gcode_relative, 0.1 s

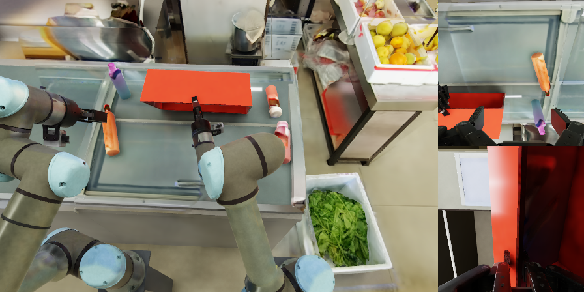R 626 92 242, 96 25 7, 7 0 -100, 17. L 372 366 439, 51 -2 -86, 3 100 -1, 87. Camera -90 -43 1056, 53 3 -85, 5 -100 0

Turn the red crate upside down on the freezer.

T1 G91 G1 X-5.3 Y0.1 Z-2.4 A0.1 B0.3 C0.0 S0.0
